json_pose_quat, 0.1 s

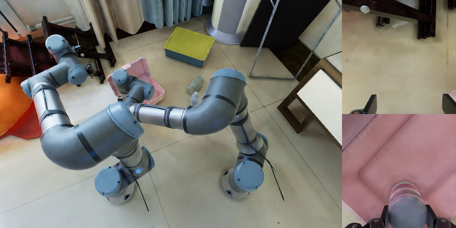R 439 239 74, 7 -1 -100, -16 -99 0, 51. L 515 476 241, 20 8 -98, 40 -92 0, 86. Camera -150 27 1075, 47 -1 -88, -3 -100 -1
{"right": {"position": [0.439, 0.239, 0.074], "rotation": [0.002, 0.996, -0.081, 0.037], "gripper": 0.051}, "left": {"position": [0.515, 0.476, 0.241], "rotation": [0.021, -0.973, -0.201, -0.108], "gripper": 0.086}}

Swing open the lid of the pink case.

{"right": {"position": [0.439, 0.239, 0.069], "rotation": [0.003, 0.996, -0.081, 0.038], "gripper": 0.066}, "left": {"gripper": 0.085}}
